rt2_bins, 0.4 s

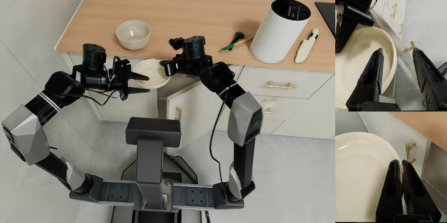R 385 -5 260, 55 71 -43, 72 -67 -19, 8. L 246 45 294, 24 -89 -38, -94 -12 -33, 37. Camera -172 -39 797, 53 1 -85, 5 -100 2

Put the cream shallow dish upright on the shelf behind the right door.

0 128 128 128 128 128 128 255 131 125 125 128 128 127 165
